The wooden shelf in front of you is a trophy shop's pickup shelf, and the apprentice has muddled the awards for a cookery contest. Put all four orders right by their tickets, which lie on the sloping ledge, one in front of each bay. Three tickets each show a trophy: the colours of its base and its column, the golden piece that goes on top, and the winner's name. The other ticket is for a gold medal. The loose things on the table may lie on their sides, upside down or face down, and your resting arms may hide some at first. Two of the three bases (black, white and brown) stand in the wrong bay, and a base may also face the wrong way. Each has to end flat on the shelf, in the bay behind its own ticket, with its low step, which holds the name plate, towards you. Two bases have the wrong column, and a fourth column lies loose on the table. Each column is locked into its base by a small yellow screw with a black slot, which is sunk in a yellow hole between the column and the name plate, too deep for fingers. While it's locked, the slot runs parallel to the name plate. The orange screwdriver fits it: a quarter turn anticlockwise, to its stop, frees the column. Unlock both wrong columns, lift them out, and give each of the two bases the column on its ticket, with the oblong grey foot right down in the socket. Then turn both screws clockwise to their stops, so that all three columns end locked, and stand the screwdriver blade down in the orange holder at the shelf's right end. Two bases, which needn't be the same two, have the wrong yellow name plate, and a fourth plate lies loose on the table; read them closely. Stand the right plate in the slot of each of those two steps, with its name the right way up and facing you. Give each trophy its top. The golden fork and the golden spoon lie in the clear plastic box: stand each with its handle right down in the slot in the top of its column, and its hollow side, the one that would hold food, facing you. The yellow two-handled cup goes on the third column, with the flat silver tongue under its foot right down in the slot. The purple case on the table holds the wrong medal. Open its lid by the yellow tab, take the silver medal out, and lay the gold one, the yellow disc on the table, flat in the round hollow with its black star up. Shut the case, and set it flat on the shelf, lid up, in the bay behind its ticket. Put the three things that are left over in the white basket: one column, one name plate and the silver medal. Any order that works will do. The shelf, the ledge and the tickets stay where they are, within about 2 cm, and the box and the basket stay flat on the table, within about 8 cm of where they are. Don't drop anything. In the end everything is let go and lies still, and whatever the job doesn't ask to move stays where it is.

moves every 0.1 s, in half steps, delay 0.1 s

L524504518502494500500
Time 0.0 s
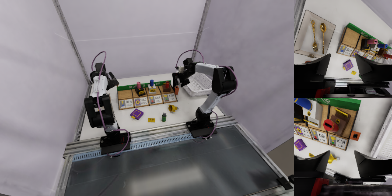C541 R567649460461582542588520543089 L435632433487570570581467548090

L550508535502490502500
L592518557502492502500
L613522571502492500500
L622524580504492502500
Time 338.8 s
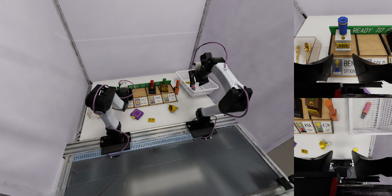C541 R592628436490584554598500519070 L454661447483526595598500518069

R498498502
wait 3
L500498518502502500500
L497498534
L493500547
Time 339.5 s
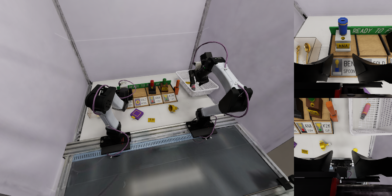C541 R592628436490583555598500519070 L455660447483525595598500518069

L489506553
L488510545
L492512541
L493510535
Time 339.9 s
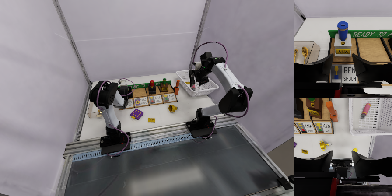C541 R592628436490583555598500519070 L453661454483526595598499518069

L493508533
L494504523
L495502515
L497502508
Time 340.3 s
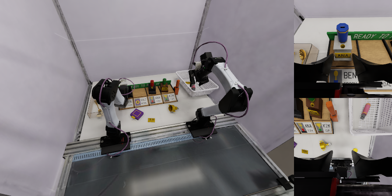C541 R592628436490583555598500519070 L453662457484525595599499517069

L497502508
L497504506
L497504506
L497504506
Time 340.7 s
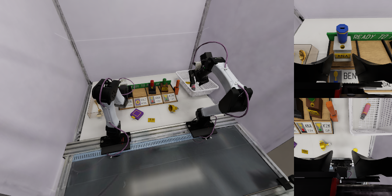C541 R592628436490583555598500519070 L453662458484525596599499517069

L496502504
hold
hold
hold
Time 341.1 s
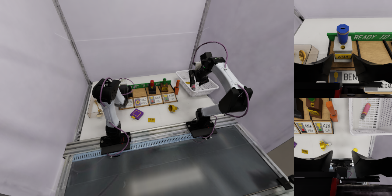C541 R592628436490583555598500519070 L452662459484525595599499517069

hold
L500502500498500500460
L500502500498500500460
L500502500498500500460
L500502500498500500460
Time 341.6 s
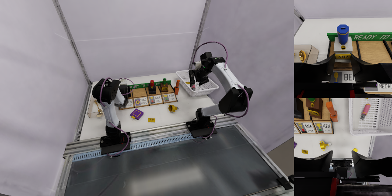C541 R592628437490583555598500519070 L452662459484525596599499517053

L500502500498500500460
L502502498498500500460
hold
hold
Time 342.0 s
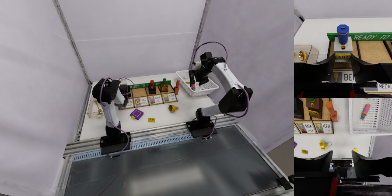C541 R592628437490583555598500519070 L452662459484525595599500517053

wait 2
L500494500
L498486502
L500470502496500500490
L500456500
L500440500502500500490
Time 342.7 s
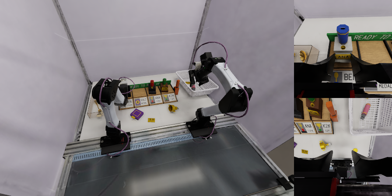C541 R592628437490583555598500519070 L452661459483527595599500517053

L500432500
L500458498
L500482498
L498500496
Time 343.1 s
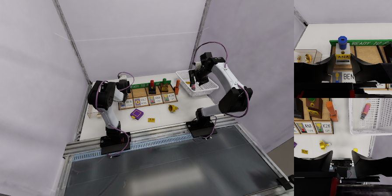C541 R592628436490583555598500519070 L452651460484524596599499517053

L498504496
hold
hold
L500494500
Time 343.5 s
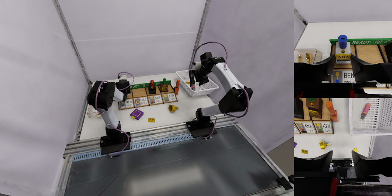C541 R592628436490583555598500519070 L452653459483527595599500517053

L500494500
L500494500
L500494500
L500494500
L500494500
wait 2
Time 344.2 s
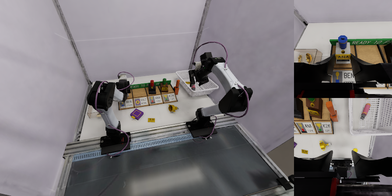C541 R592628436490583555598500519070 L452652459484526595599500517053

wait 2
L526490503505498506490
L553482505509498511490
L592472511512500517490
L620464516512504519490
L631464521514502521490
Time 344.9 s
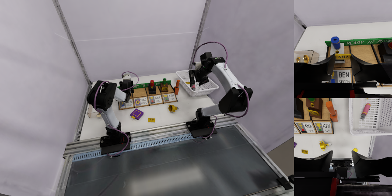C541 R592628436490583555598500519070 L463649460486522597599503513053

L635468521516502521490
L636488517514500519490
L638506517512500519490
L630520515512500517490
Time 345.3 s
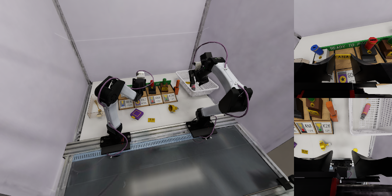C541 R592628436490583555598500519070 L490644463494512599599512505053

L626528514510500517490
L605530510509500513490
L591528509509500509490
L559532504507500505490
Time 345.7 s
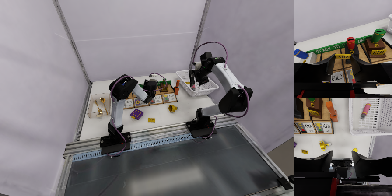C541 R592628436490583555598500519070 L508648465497508600598518501053

L535540505
L512546501
L506548499498496504490
L504536498
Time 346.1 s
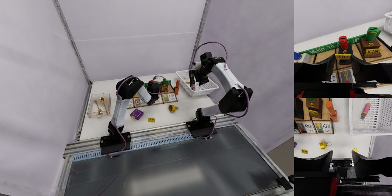C541 R592628437490583555598500519070 L514652466498506600598519501053

L504526498
L504518496
L504520496
L504520496496498504490
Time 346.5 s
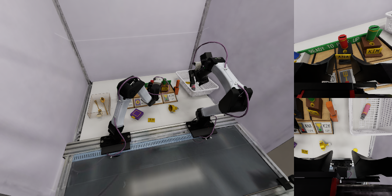C541 R592628437490583555598500519070 L514654466498505600598519501053

L504522496496498504490
L504520496496498504490
L504514498
L502506500
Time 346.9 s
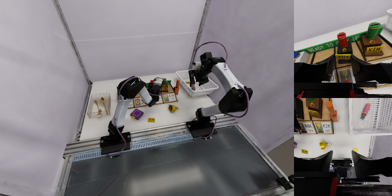C541 R592628437490583555598500519070 L514656465497506600598520502053

hold
hold
hold
hold
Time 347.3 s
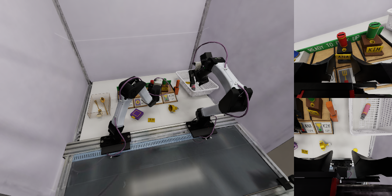C541 R592628437490583555598500519070 L515656465496506600598520502053

L502504500
L504508498
L504510498
L502512498
L502510500
L500508500
L500506500
